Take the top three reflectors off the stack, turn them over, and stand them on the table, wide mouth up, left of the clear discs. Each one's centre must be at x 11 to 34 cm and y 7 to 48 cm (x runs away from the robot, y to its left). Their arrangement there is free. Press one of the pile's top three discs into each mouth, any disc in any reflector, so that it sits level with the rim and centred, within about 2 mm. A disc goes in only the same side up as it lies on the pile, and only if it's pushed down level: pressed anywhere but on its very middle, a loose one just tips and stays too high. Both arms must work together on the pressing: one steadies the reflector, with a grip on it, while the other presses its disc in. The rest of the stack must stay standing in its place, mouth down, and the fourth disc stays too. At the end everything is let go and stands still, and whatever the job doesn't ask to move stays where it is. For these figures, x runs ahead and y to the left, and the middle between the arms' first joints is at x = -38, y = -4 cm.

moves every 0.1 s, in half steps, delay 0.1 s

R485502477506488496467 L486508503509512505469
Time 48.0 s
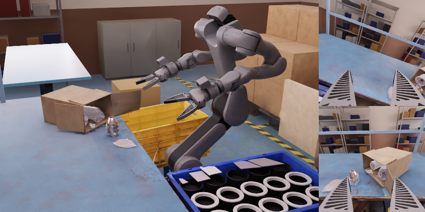C520 R473658766414537464463503593119e629618807 L515651647412532466456469584119e663616720

R468506454510474489467 L469514508516524510469
R455498437513468488485 L459518508519526511487e482572421
R450492433512468490500 L455514511521528512500e488564398
R466488460508482496500 L471510509511518506500
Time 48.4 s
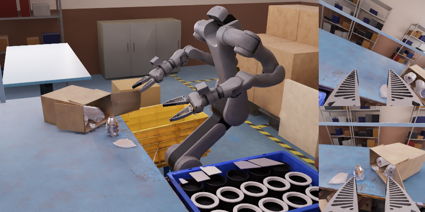C520 R467661756427549452445500584084e608638812 L510655648405529486473455585087e660626709

R462488463510484497500 L473508509511518506500
R462500448512478491500 L468512512516524510500e484534422
R463494461508482495500 L475512506511518506500e490524435
R461492460510482495500e357502571 L477510504511516506500
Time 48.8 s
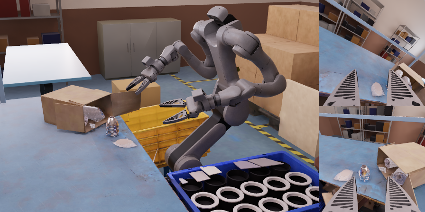C520 R462661749434554448436498577085e582651815 L505657650403525499485447584087e658633697

R458500451514480490500 L473512509516522510500
R455502460519482490500e287442618 L475514504512518507500
R441500457524480487500e257422599 L475510504511516506500
R428498452526478486500e242404572 L474510507514520507500
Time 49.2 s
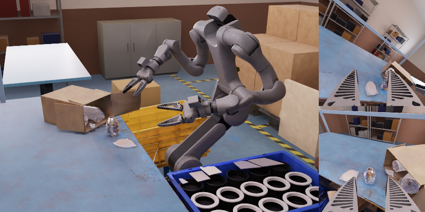C520 R459663740443558442429499570085e559650825 L501659651403520513498440580087e654637686

R424494457528480487500e262398545 L475512504512518507500
R411492465528484489500e283394512 L475510504512518507500
R401490468526488493500e319402483 L474508507514520509500
R407482468518492498500 L475510504512518507500
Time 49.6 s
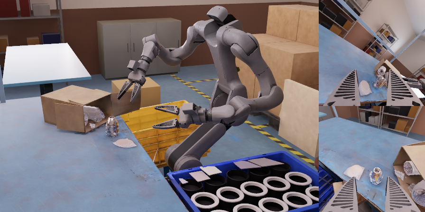C520 R453668728460573445418499558085e525637830 L496662652405513527512432573087e648640675

R426494464513492498500 L484504498507510505500
R452518461513492494500e425450462 L492498497
R457516465509494493500e437454464 L496496499
R461498477505498498500 L498496499
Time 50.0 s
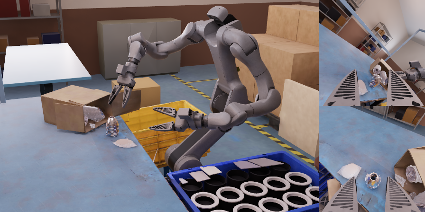C520 R443673721468581451415498552085e506626822 L494663653406509534518430569087e643642668

R474504484503498497500
R490522488506498496500e477476492
R495522492506498496500e479472499
R480504497503500499500
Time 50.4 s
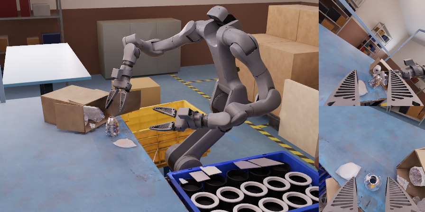C520 R440677718472584454413499550085e500622818 L493663653406509534518430569087e643642668

R484506496
R494510493501500496500
R498510493e486474503
R498510495503498499500e483468511
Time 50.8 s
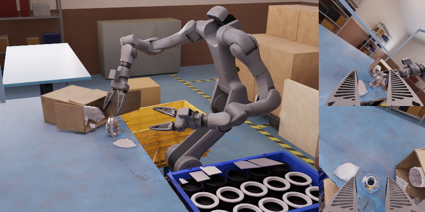C520 R440681717475586456413500549085e498619817 L493663653406509534518430569087e643642668

R484496498
R487498495500500500500
R494504498e487478502
Re490478505
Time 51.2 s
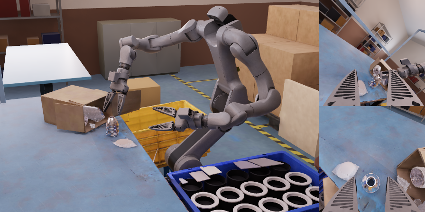C520 R438682717475587456413500549085e496616818 L493663653406509534518430569087e643642668

R488488498
R496494499
hold
hold
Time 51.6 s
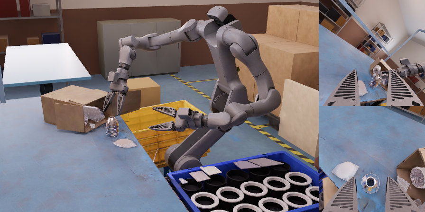C520 R437681717475586456413499549085e495614819 L493663653406509534518430569087e643642668

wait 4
R501528498
R503550499503500499500
R504556501
R503534499e502498507
R504528499e502494511
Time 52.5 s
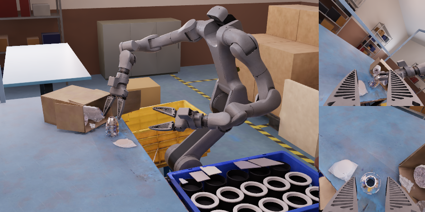C520 R438689717476587457413500549085e496616819 L493663653406509534518430569087e643642668

R491516501
R493522502
R497524503
R501522503
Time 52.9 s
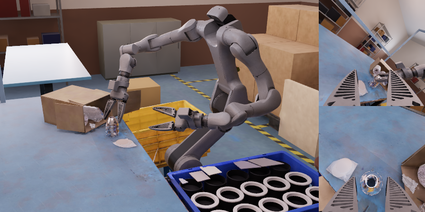C520 R438693716475587457413499549085e497616820 L493663653406509534518430569087e643642668

R502518501
R502518501
R502518501e501496504
R502518501e501494504
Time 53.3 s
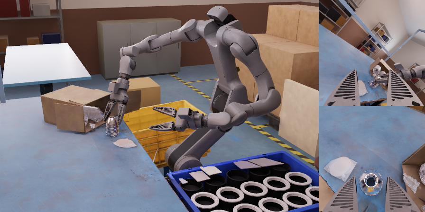C520 R438697717476587457413500549085e497616820 L493663653406509534518430569087e643642668

R494504500
R496502501
R497502501
R497502503
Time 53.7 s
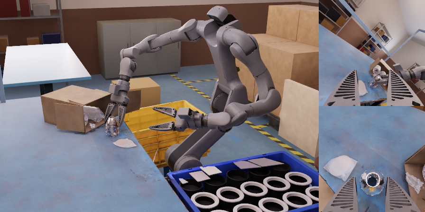C520 R438698716476587457413500549085e497616820 L493663653406509534518430569087e643642668

R497502503
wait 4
R500502500500500500495 L492500505511500498500
R500502500500500500495 L483498511524502494500
R500500500500500500491 L479502516529502491500
R503500499500500500491 L480500514529502491500
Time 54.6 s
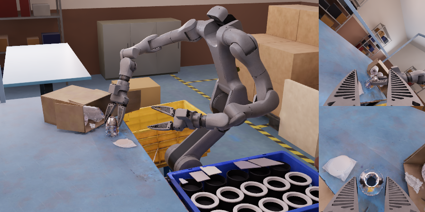C520 R438698716475587457413499549078e497616820 L491662654407507535517422561087e640643668

R503500499500500500491 L480500514529502491500
R500500500500500500491 L479502516528502493500
R500488500500500500491 L479500516528502493500
R498474499500500500491 L480500514529502491500e481506489
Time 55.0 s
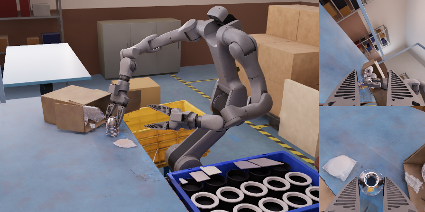C520 R438698716475587457413500549069e497616820 L487662657407504537514411544087e634647669

R494454500500500500495 L481500517528502493500e485502482
R492440499499502502495 L483508513527502491500
R495430496486496508495 L482504515527502491500
R498426495472490511506e530472575 L480500518528504493500e483502487
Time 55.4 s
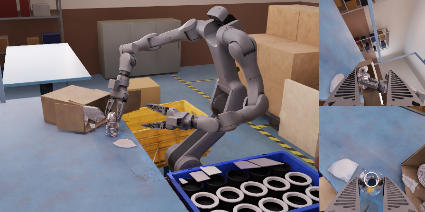C520 R438689715475586455413500549069e497613822 L483661660408501539509403524087e629649667

R503434486468492512500 L480498518528504493500e492496476
R509442476468492512500 L483508506527500491500
R520452458465490513500 L480506508526500493500
R524462451465490513500 L480502514528502493500e492494476
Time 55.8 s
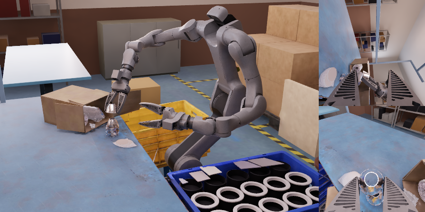C520 R440675708472568433409503541069e504611836 L478661662408497539504400501087e626649664

R529470445466490511500 L480500518528504493500e498488465
R528474440466490511500 L482512504525502490500
R533478440466488511500 L481508506525502490500
R533480440466488511500e532554493 L478502507526500493500
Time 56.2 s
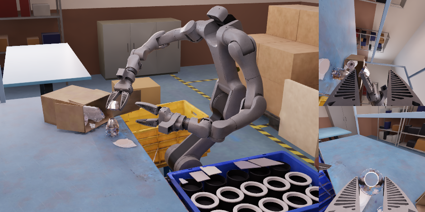C520 R444668698472550418406503534069e511614840 L475660666409493541500402483087e624649661

R533478438464490510500e532562482 L478502509526500493500e491496484
R538486437466490507500 L478502509528502493500e492494482
R536482437465488508500 L479506505527502491500
R533476433464488510500 L478502507527502491500
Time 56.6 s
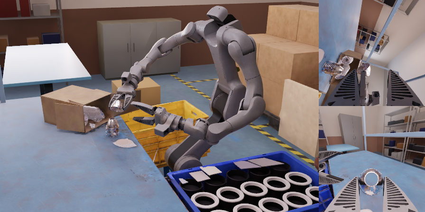C520 R449663685476526406403502526069e516625837 L470659668409489540495407463087e621648659

R521486459479494505500 L488502504515500495500
R519486464482494504500 L478502507505500498500
R519482460478492507500 L467498515505500498500
R521484459478494507500 L465494515507500498500
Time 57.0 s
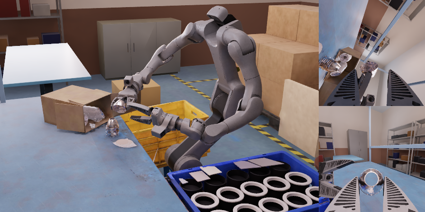C520 R453659677480508402402500520069e518633830 L466659670409488539492412453087e618649659

R513490475488496504500 L480494508
R508498490 L483496506
Re508510495 L479498510
Re508508495 L479498510
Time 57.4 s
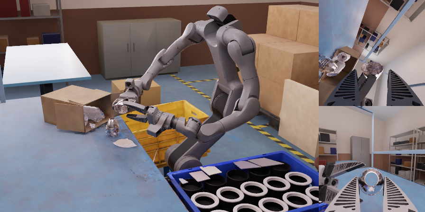C520 R455657673483500402402499517069e519638824 L461658672409487539492413451087e614650660

R503506497 L483500506
L486502508
L489504507
L489502507
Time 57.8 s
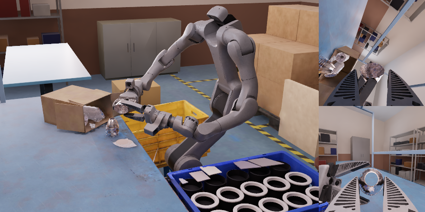C520 R456658672483500401401499517069e520638824 L458657673409487539492413451087e612651660

L487502506
L489502507
L494504504
L497504503
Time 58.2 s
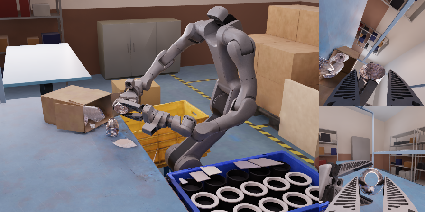C520 R456658672483500401401499517069e520639823 L456657674409487539492413451087e610651660

L499504504
L499504504
L499504504
L499504502
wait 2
L501502498500500500495
L498502493500500500495
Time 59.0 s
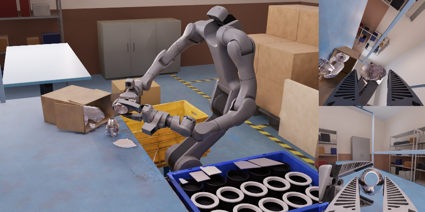C520 R456658672483500401401499517069e520639823 L455657674409487539491413451087e610651660

L499500496500500500491
L501498498499500502491
L502498501499500502491
L502498501500502500491
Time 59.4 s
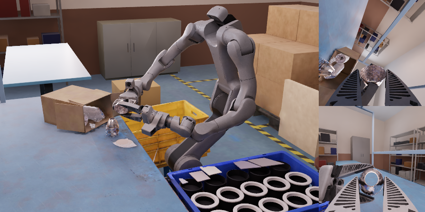C520 R456658672483500401401499517069e520639823 L455658673408487538491413451073e610651660

L504498501500502500491
L504498501500500500491
L501498503500500500495
L501498503500500500495
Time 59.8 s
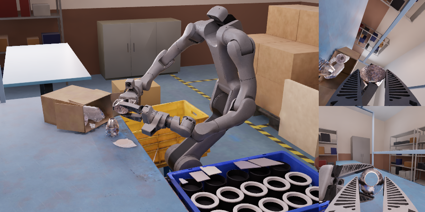C520 R456658672483500401401499517069e520639823 L455658673409488538491413451071e610651660

L500498500500500500495
R499500502500502500515 L500498500500500500506
R499500502500502500515
R499500502500500500510
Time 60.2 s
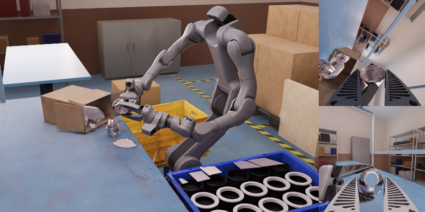C520 R456658672483500402402499517081e520639824 L455658673409488539491413451071e610651660

hold
hold
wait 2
R502498513 L497506490492500504500
R504498529 L496512482483500505500
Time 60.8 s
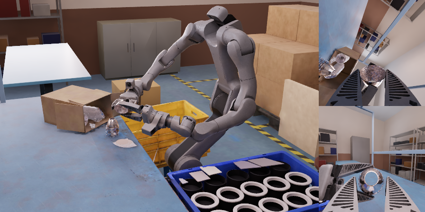C520 R456658673483500402402499517082e521638824 L455658673409488539491413452071e610651659

R509502544 L496516477472502507500
R511506551503500499500 L495516479465502508500
R509512546512500496500 L494518483463502508500
R507516539521502495500 L493520485463502508500
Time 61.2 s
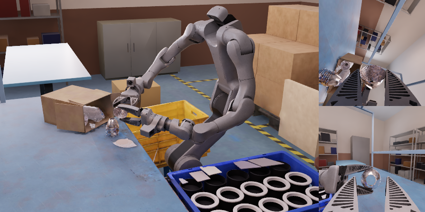C520 R457658681483502402402499517082e522635831 L454662669409492541495405471071e607649655

R502526530525502494500 L493520485462502510500
R499528525525502494500 L492520486462502510500
R494532517525502494500 L491522488463502508500
R492534510525502496500 L490522486463500508500
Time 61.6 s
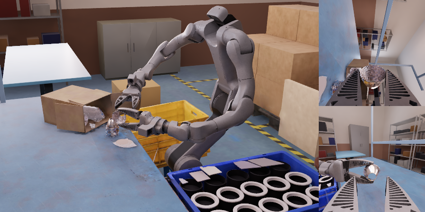C520 R458663686482519404402500518082e521627838 L453667667410498544501400497071e605647650

R490532503525502496500 L489522483463500508500
R494534498525502494500 L488522485462500510500
R493534495525502494500 L489522483462500510500
R496534494525502494500e477506475 L491522484462500510500
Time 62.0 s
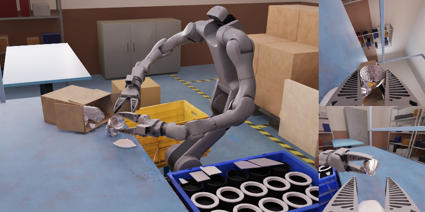C520 R456672688481539410402500520082e516624837 L451674664410505544507404526071e605644646

R498534493524502494500e476508468 L491522484461500509500
R501536492524502494500 L490522486461500509500
R499534491523500496500 L490522486463500508500
R498530489523500496500 L490522486463502508500
